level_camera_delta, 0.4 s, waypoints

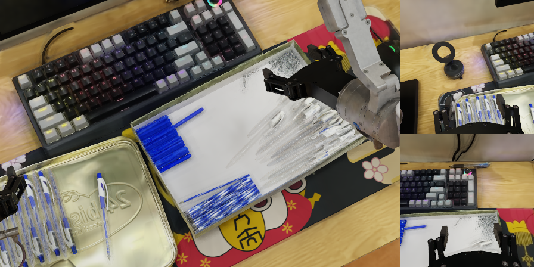R 133 710 422, -44 57 70, 86 2 52, 71. L -283 704 238, -24 57 79, 96 2 28, 71. Camera 828, 0 91 40, 100 0 0

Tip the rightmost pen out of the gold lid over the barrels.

L534516493497504498447
